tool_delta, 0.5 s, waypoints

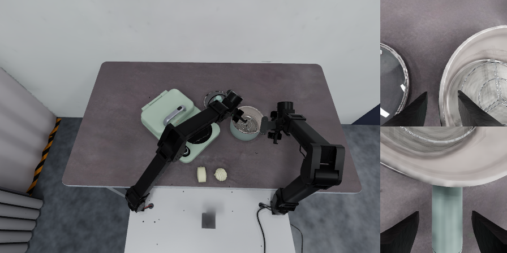R 388 908 482, 6 91 40, 16 -40 90, 55. L 208 884 555, 45 77 45, 72 -1 -69, 31. Camera 959, -2 88 47, 100 2 0

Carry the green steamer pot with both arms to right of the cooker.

R500499500500500501501 L499497501503499499501
